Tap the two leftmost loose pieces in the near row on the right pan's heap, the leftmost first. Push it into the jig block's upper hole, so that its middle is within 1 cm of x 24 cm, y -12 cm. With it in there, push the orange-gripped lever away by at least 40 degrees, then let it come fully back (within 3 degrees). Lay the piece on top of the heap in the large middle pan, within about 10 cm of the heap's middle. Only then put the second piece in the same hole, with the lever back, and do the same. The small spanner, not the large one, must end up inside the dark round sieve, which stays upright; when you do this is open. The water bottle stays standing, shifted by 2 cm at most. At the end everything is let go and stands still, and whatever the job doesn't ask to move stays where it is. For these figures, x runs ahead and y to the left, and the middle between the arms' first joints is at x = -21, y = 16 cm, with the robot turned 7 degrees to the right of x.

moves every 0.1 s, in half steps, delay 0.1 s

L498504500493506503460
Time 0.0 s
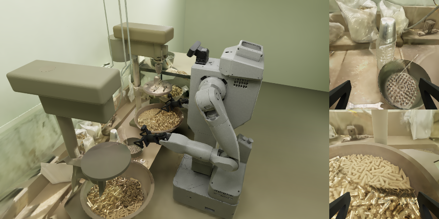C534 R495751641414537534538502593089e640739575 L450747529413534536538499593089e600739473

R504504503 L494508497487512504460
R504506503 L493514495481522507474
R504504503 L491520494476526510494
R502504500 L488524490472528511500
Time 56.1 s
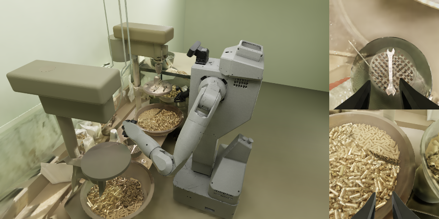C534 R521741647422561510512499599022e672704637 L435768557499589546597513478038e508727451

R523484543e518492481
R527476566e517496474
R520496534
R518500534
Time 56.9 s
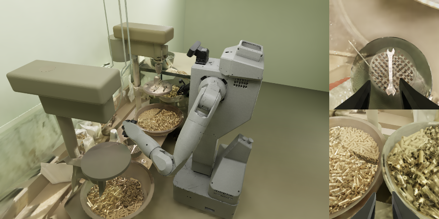C534 R527733666421561508511500599022e675703634 L435768557499589546597513478038e508727451

R513488553499500496500e491508505
R514482571501502494500e486510512
R506492546
R501496543500500486500
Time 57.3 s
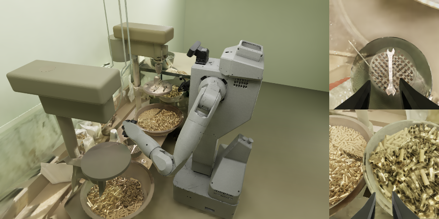C534 R530731677423563509512500599022e673703637 L435768557499589546597513478038e508727451

R499498553497496473500
R494490556500496478500
R487490552502496476500e462470581
R488502543496496467500e463422609
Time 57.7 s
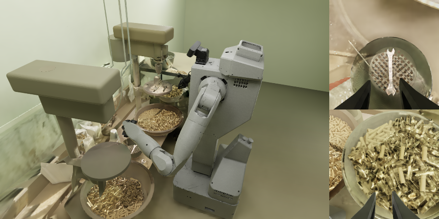C534 R530730687434574508510499599022e668698649 L435768557499589546597513478038e508727451

R492502533498498477500
R489506537500496478500e473404595
R491520531498496475500
R491526529498496475500e461408583
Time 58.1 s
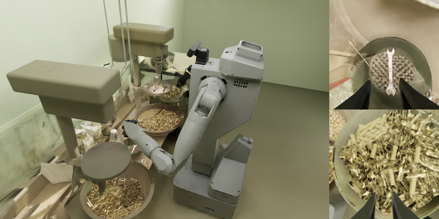C534 R527730693444583504509501600022e663687664 L435768557499589546597513478038e508727451

R494520523500496480500e467430561
R492520513502498488500e476468534
R494522501
R497520495
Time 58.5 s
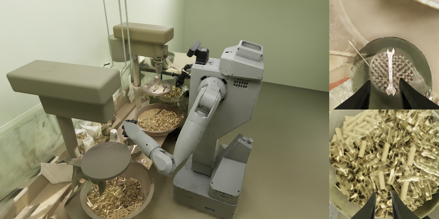C534 R525733697453588504507499600022e657676674 L435768557499589546597513478038e508727451

R496514501
R495514503e494516497
R494514501e492518497
R492508501
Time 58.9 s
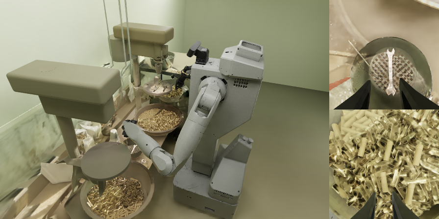C534 R525737697453588504508500600022e656677674 L435768557499589546597513478038e508727451

R498506502
R502506500
R502504500
hold
